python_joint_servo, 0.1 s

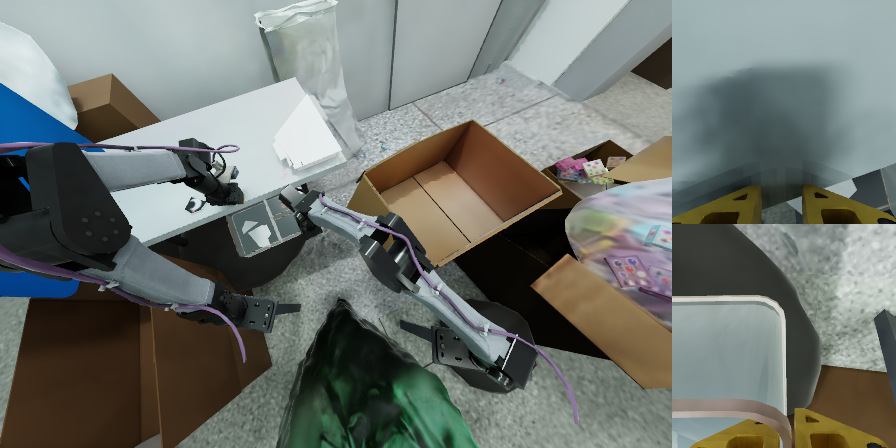R joints 58 165 139 -49 -4 115, 297 193 -93, 8 25 -96, -82 -53 -21, 2. L joints 21 105 61 -34 2 10, 331 432 13, 20 4 -98, 19 -98 0, 13. Camera 57 11 559, 38 11 -92, 14 -99 -6
right.servo_j([1.015, 2.882, 2.433, -0.861, -0.065, 2.011])
right.gripper.move(0.002)
left.servo_j([0.370, 1.836, 1.058, -0.592, 0.040, 0.171])
left.gripper.move(0.013)

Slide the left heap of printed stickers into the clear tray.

right.gripper.move(0.000)
left.servo_j([0.375, 1.722, 1.078, -0.768, 0.001, 0.011])
